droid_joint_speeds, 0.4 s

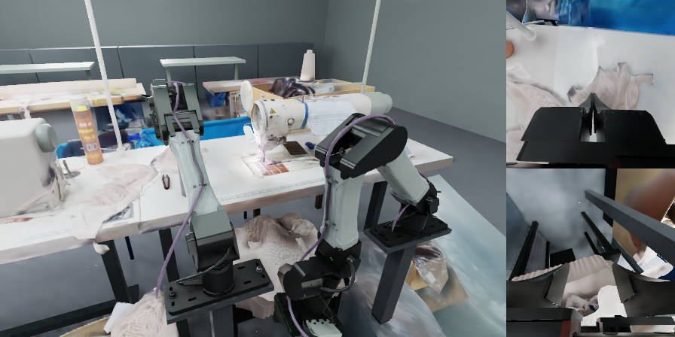R joints 98 137 41 24 4 -78, -2 71 -178, 1 32 -95, 7 95 32, 84. L joints 3 145 131 -27 -1 -1, 647 284 86, 75 5 -66, 8 -100 1, 0. Camera -394 322 480, 83 -31 -46, -35 -94 0

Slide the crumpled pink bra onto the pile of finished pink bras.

[0.00, 0.00, 0.00, 0.00, 0.00, 0.00, 0.02, 0.00, 0.02, -0.05, 0.06, 0.01, -0.01, 1.00]
